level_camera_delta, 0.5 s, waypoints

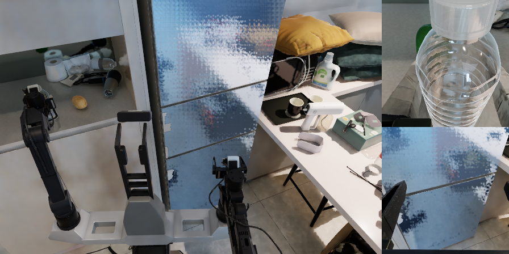R 150 853 730, -3 5 100, 100 1 3, 101. L -681 752 1010, -38 16 91, 92 0 39, 63. Camera 1118, 0 68 74, 100 0 0

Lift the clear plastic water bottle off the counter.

L502501501499501500458
